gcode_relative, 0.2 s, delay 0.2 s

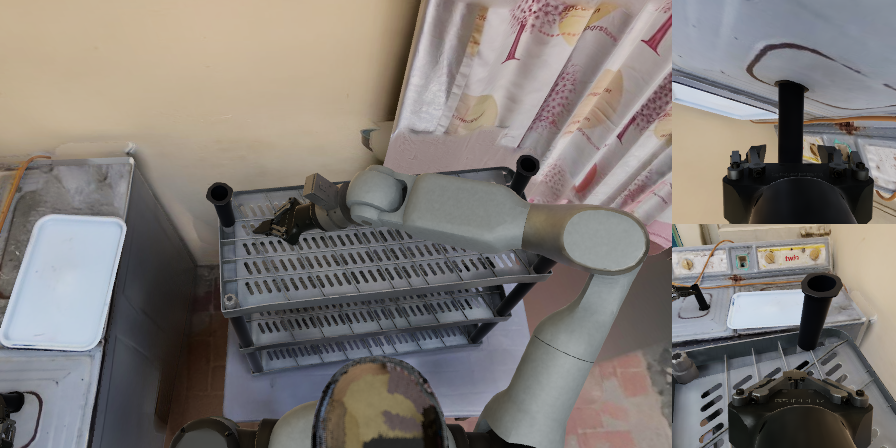R 419 204 550, 8 76 -64, 99 -11 0, 0. L 96 755 340, 87 42 -27, -48 85 -21, 63. Camera -48 53 1510, 45 -1 -89, 2 -100 2

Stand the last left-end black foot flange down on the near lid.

T1 G91 G1 X2.0 Y0.4 Z-0.2
T2 G91 G1 X-3.1 Y-0.2 Z3.9 A0.0 B0.0 C0.0 S63.2
